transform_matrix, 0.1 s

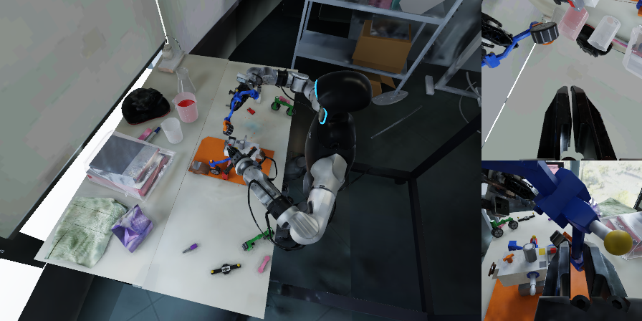R 338 -117 221, 32 94 -11, 95 -32 3, 10. L 315 65 218, 62 -74 -26, 57 65 -50, 0. Camera 200 532 902, 9 -53 -85, -99 -16 0
right matrix: 0.004 0.948 0.319 0.338 0.114 -0.317 0.941 -0.117 0.993 0.032 -0.109 0.221; gripper: 0.010
left matrix: -0.538 0.573 0.618 0.315 -0.161 0.650 -0.743 0.065 -0.827 -0.499 -0.257 0.218; gripper: 0.000

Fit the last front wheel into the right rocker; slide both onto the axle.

right matrix: -0.150 0.942 0.300 0.349 0.420 -0.214 0.882 -0.129 0.895 0.258 -0.364 0.208; gripper: 0.000
left matrix: -0.594 0.608 0.527 0.323 -0.219 0.508 -0.833 0.109 -0.774 -0.610 -0.168 0.188
